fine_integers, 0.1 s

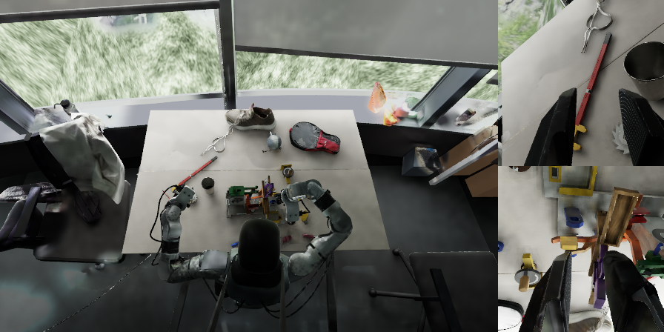R 263 -88 191, 11 20 -97, -26 95 17, 24. L 303 300 154, 89 -14 -43, -35 -81 -47, 31. Camera -92 37 1154, 46 1 -89, 7 -100 2
26269,-8763,19099,-3710,29650,2840,2358,30261,29978,15380,-23356,8649,-15442,3060

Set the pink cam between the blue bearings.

23023,-9887,16731,-5098,30349,1948,2404,30258,29972,15389,-23367,8628,-15458,3149
